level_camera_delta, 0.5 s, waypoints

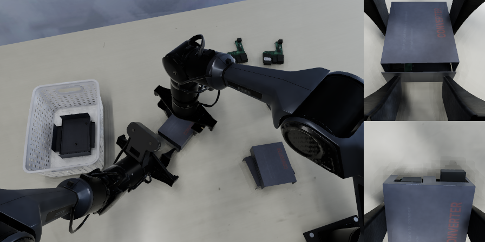R 6 595 312, -2 100 -1, 81 1 -59, 74. L -44 602 245, 50 59 64, 79 0 -62, 40. Camera 620, 0 88 47, 100 0 0

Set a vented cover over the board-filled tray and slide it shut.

R494495490499501502489 L505498504501500498499
